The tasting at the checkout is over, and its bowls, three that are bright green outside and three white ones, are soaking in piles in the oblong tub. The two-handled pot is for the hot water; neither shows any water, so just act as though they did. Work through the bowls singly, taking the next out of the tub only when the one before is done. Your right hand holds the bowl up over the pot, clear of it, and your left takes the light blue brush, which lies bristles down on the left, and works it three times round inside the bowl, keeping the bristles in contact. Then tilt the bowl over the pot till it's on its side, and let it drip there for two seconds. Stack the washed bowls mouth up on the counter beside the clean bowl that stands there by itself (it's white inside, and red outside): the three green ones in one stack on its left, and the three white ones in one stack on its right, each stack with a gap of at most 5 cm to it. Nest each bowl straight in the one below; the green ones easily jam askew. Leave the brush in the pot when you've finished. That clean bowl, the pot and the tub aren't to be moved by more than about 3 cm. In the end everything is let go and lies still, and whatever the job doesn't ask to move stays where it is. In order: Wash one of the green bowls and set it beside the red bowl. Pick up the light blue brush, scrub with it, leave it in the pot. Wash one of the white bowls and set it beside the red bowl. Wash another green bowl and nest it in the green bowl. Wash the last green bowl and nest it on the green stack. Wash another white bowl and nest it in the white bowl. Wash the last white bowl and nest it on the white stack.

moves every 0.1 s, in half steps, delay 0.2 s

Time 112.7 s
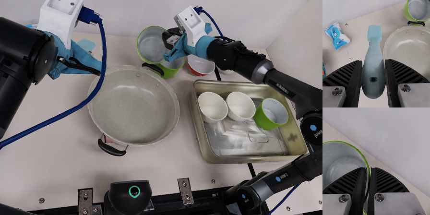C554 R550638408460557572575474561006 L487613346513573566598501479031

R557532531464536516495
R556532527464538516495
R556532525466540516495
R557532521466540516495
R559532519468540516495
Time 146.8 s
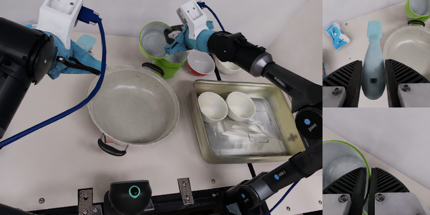C554 R553638412464560571579479558006 L487613346514573566598501480030

R550518517467536514495
R552518516467536514495
R552518514467536512495
R553518512469534513495
R536514505478524508495
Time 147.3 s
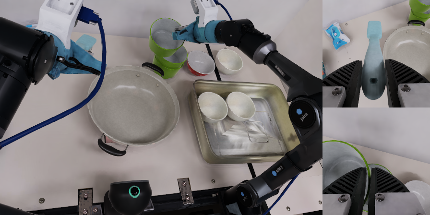C554 R563640416474571565593499538006 L487613346514573566598501480031

R532514502478522506495
R529514499480520508495
R531514500480522507495
R521512498485514505495
R513514496487510504495
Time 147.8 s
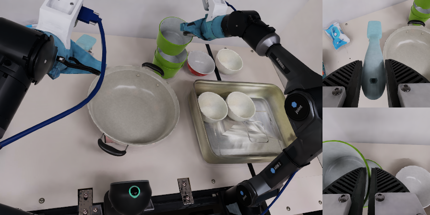C554 R570642418480577561597508521006 L487613346514573566598501480031

R509518496489508502495
R509520496489508502495
R509522496489508502495
R511522496489508502495
R511522496489506502495
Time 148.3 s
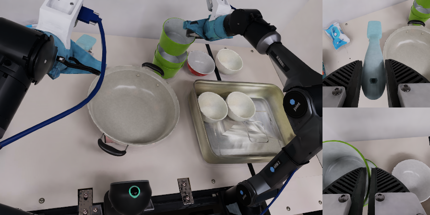C554 R573644419483579558598512513006 L487613346514573566598501480031

R507518495492504500495
R503514493492502499495
R501512492494500499495
R500512492494500499495
R500512492494500499495
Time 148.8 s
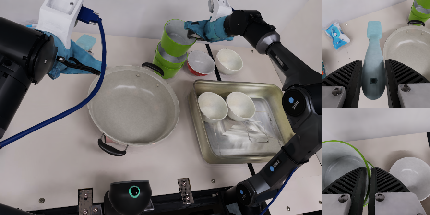C554 R574645419483580558599513510006 L487613346514573566598500480030

R500510492494500499495
R500510492494500499495
R499508494
R498504498
hold
hold
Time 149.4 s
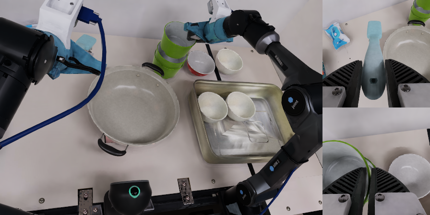C554 R574647418484582556599513510006 L487613346514573566598500480031

R498496502
R498496502
R498496500
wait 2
R500506502
R500512502498500500495
R500524502
R500532502
R499546504
R499556504
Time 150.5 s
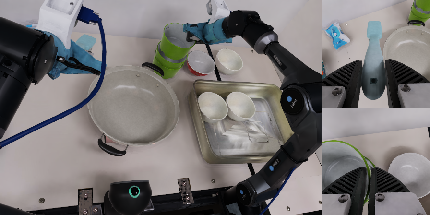C554 R574649418484582555599512510006 L487613346514574566598500480030

R499554504
R500546502
R500530502
R499520504
R499510504
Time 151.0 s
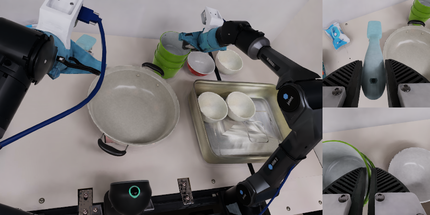C554 R574658418485583554599512510006 L487613346514574566598500480030

R500508502
R500508500500500500525
R500506500500500500525
R500506500500500500518
R500508500
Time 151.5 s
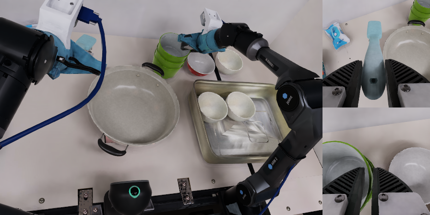C554 R574659418484582555599513509028 L487613346514574566598500480030

R500508498
R500508498
R501508496
R507484497
R511458498
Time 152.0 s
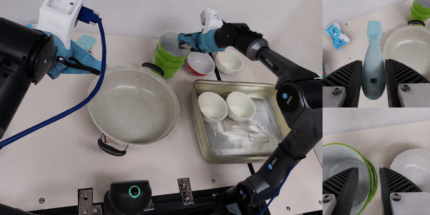C554 R574659419484582555599513509029 L487613346514574566598500480030

R515420497
R517384497
R515404497
R511442494
R509480494
R507496493
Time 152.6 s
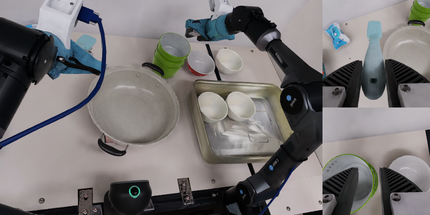C554 R575644419484582555599513509029 L487613346514573566598500480030

R507494495
R507494497
R505494497
R502492498
R502492500
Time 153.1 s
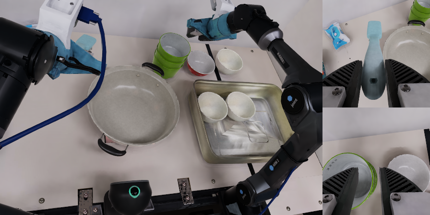C554 R576644418485583554599513509029 L487613346514574566598500480030

R500492502
R500496502
hold
hold
hold
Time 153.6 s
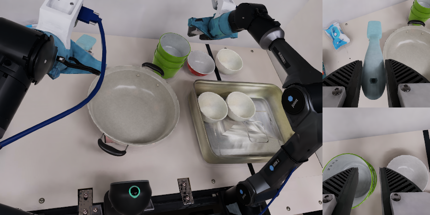C554 R576643419484582555599513509029 L487613346514574566598500480030

R509502498
R534506494500508500500
R572512485500518500500
R613520474502528502500
R642528461501538504500
R663534445503544505500
R669538426503550505500
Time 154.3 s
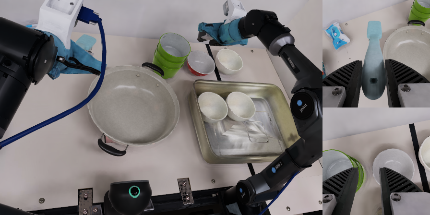C554 R595646413492583556599513494029 L487613346514574566598500480030

R666544409503552505500
R656550393505552505500
R642554384506552503500
R622556382506548501500
R598554388504544501500
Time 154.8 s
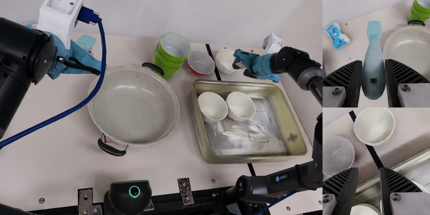C554 R627654391510582557589517459029 L487613346514574566598500480030

R576548400504536501500
R554538421504528501500
R534526447504518499500
R517514475502510498500
R507506493
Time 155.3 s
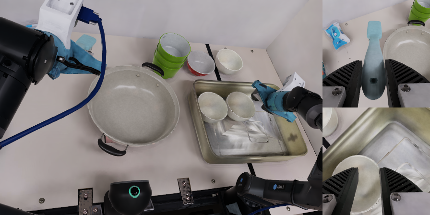C554 R640662374522581554578519441029 L487613346514574566598500480030

R504504499
R502504500
R502504500
R502504500
R500504500
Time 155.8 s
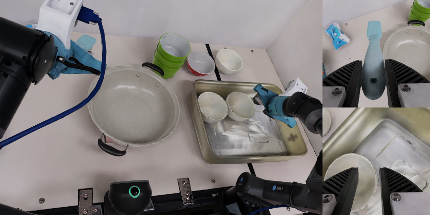C554 R641662373523581554577519439029 L487613346514574566598500480030

hold
hold
hold
hold
R498530502
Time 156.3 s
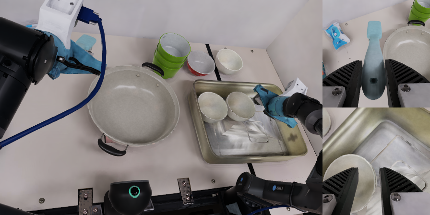C554 R641662373523580554577519439029 L487613346514574566598500480030

R497558504
R499570504500498502500
R499566504
R499548504
R502534502
R504526501
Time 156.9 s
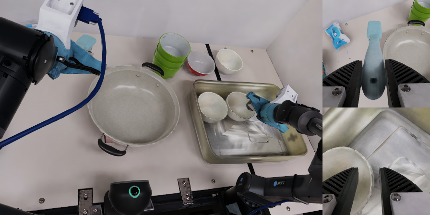C554 R640674373522581555578519441029 L487613346514574566598500480030

R504522501
R504516499
R504510499
R502506498
R503506496
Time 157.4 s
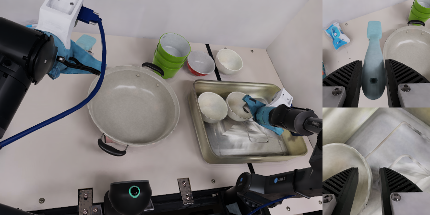C554 R640677374522580556578519441029 L487613346514574566598500480030

R503506496500502502471
R503506496500502502471
R502504498500502500484
R502504498498500500492
R502504498498500500492
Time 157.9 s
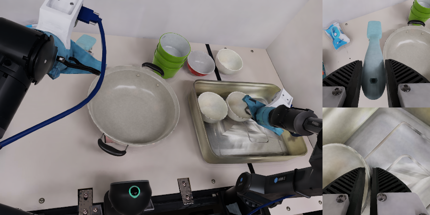C554 R640677374522580556578519441009 L487613346514574566598500480030

R502504498498502502492
R502486498
R500468498
R500444498
R500418502
R502392511507500497492
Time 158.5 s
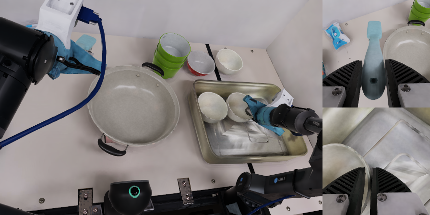C554 R640676371522583552578518440009 L487613346514574566598500480030

R502378511509500498492
R500410508507500497492
R501444506507500497492
R499468506
R499476506
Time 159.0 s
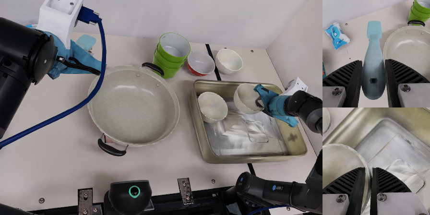C554 R641661372522582553578518440009 L487613346514574566598500480030

R499474508506500499492
R500474510506500499492
R500478508506500499492
R500484508
R499492504
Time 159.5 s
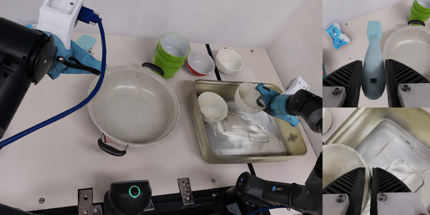C554 R641659372522582553578518440009 L487613346514574566598500480030

R499496504
hold
hold
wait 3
R479494514499486494492
R460488529498472489492
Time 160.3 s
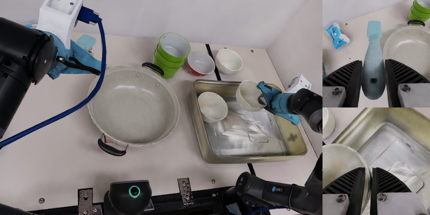C554 R641658373522581554578519440009 L487613346514574566598500480030

R444482540499460486492
R440484540497456483492
R434490536495454483492
R433492532495454483492
R429492529495454483492
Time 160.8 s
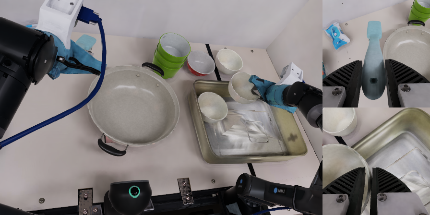C554 R631654380515578560591514460009 L487613346514574566598500480030

R428492527495454481492
R424492526497454481492
R424492524497454481492
R425492520499454482492
R423492518499454482492
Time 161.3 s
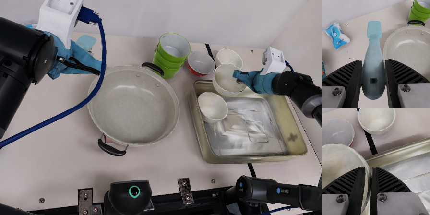C554 R614650388503577564600502494009 L487613346514574566598500480030

R420490513499454482492
R417490511499456482492
R413490506501456482492 L512498490501508504490
R414492504503456482492 L526496480502518511490
R416492501504454480492 L534496470503526515490
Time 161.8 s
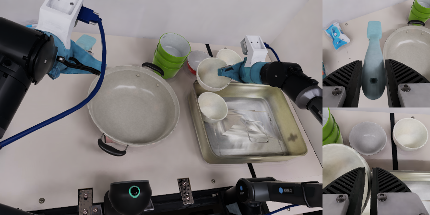C554 R598646391492575565597492521009 L487613346514574566598500479030

R417492499504454480492 L535496464505530517490
R415490496506454481492 L530494459505530517490
R414492492506456481492 L528492458505528517490
R440498493503470486492 L516494468504520513490
R441498489503470486492 L514494470506520513490
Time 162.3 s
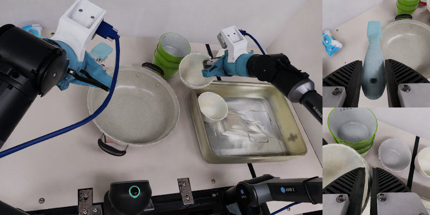C554 R580642391479574564584480550009 L495612341520573565591510460030

R435496488505466485492 L516494466506522513490
R451498491505472487492 L511496472506518511490
R444496485507470485492 L512496470506518513490
R436496482507466485492 L512496468506520513490
R450498486505474487492 L508494471506516511490
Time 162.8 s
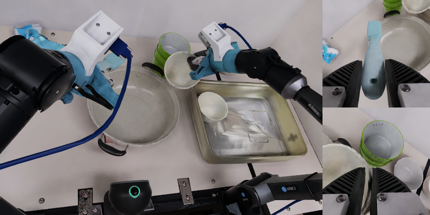C554 R568640389471573562571473565009 L500612337524573564584517449030

R443496481507470487492 L508494471506518511490
R435496478507468487492 L508494467508520514490
R449498480507472487492 L505496472506518511490
R443496477507470485492 L503496472506518511490
R438496472509466485492 L506494469508520512490
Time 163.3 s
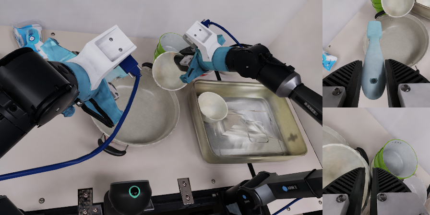C554 R554637385462571559554465576009 L504610332528572564574525438030

R450498476508472487492 L505496472506518509490
R446496472508470487492 L503496472508518512490
R439494466510468488492 L503496472508520512490
R448496472508472489492 L501496476508516510490
R471502482506482491492 L510500490506510511490
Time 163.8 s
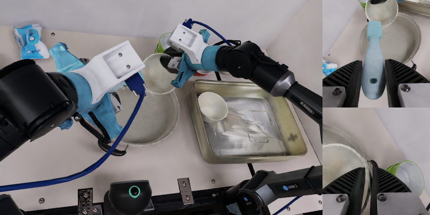C554 R541634378454570554534457584009 L507610327533571562563533429030

R491508494501492492492 L522504502506506513490
R500510500 L536516523501498514490
R502510502 L542524538500492512490
R504508503 L543524543500490510490
R504508503 L529508530501494504490
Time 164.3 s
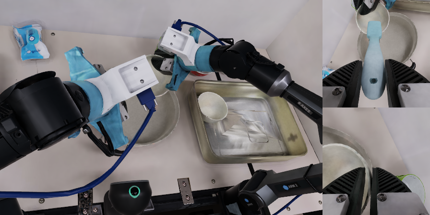C554 R539634377453570553529456585009 L512612328530572562557539428030

R502506502 L523502529
R502504502 L517498528
L517502528
L516504523504498499490
L515506519
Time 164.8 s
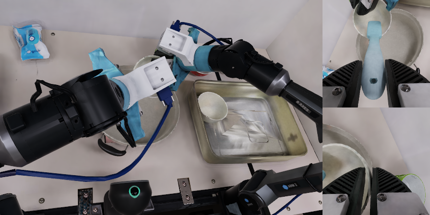C554 R539635377454571553528455585009 L518617334526574563558540429030

L511508516
L507508518
L505508517
L505508517
L502506513
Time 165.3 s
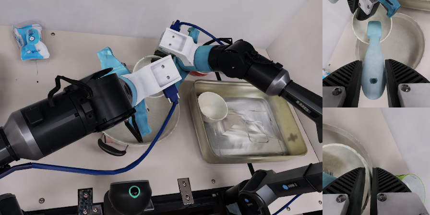C554 R539635377454571553527455585009 L520618337526573563558540429030

L500504508
L497500506
L497500504
L497500504
L497500504
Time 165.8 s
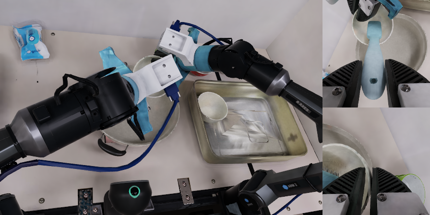C554 R539635377454571553527455585009 L521619338526573563558541429030

hold
hold
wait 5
L501506518501498504490
L503514539504498509490
L503516527500498508490
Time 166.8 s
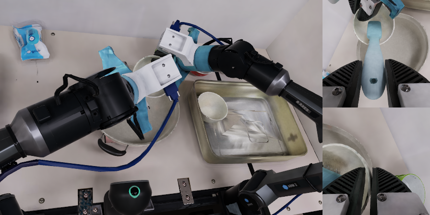C554 R539635377454571553527455585009 L520620340524573564558542430030

L501514506495500503490
L506508491492502499490
L511508486491502494490
L519506487493504493490
R498496500 L524502492496504491490
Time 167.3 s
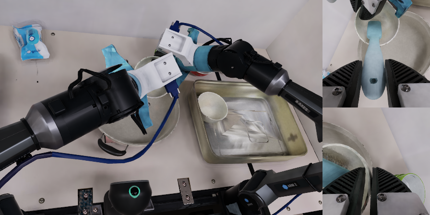C554 R539635377454572552527455585009 L521622342523574563558541430031

R498496500 L522496502501506494490
L521492510505506497490
L510490514508504501490
L499488516511502504490
L487488514509500508490
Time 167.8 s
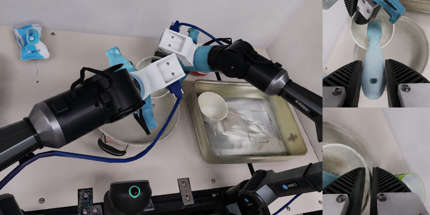C554 R539635377455572553527455585009 L524622342527573563558540429030

L480490508506498509490
L478500498499496508490
L473504491494494509490
L477510483491494506490
L482516478487496504490
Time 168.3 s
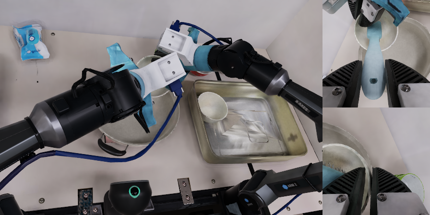C554 R539635378454571553527455585009 L523621344525572565557543430031

L494514478488498500490
L502512478487500495490
L509508485491502494490
L514502492497502493490
L514496503503504496490
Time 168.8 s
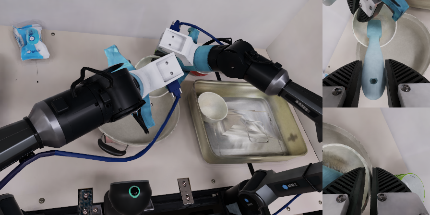C554 R539635378454572553527455585009 L523623342524574562558540429031

L512492510508504500490
L502490513509502504490
L492490513511502508490
L482496507504498509490
L475498501502496511490
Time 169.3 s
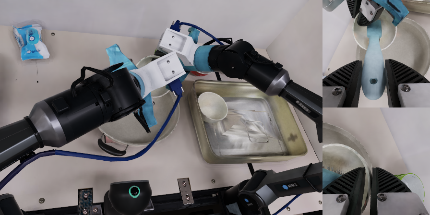C554 R539635378454571553527455585009 L524621343526572564558542430031

R502504498 L474504495498496510490
R502504498 L474508489494494509490
R502504498 L479512484489494504490
L486516479487496502490
L495512481488498498490
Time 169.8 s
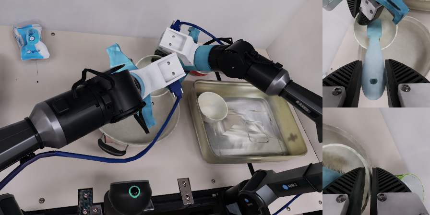C554 R539635378454571553528455585009 L523622343524573564557543430031

L505510483489500494490
L510504492495502495490
L514498499501504496490
L511492508506504499490
L506488513510504502490
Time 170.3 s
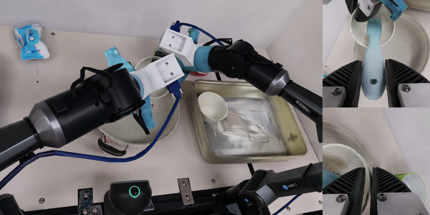C554 R539635377454572552527455585009 L523623342525574562559539429031

L493490513509502506490
L484490511508500510490
L479494504504498511490
L474498499500496510490
R503504496 L475504491497496507490
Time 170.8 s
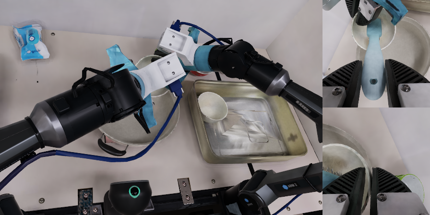C554 R539634378453570553528454585009 L523622343525572564557542430031

R502504498 L474510485493494507490
L483510483489496502490
L491510482490498500490
L495508483490498498490
R498498502 L501506486493500497490
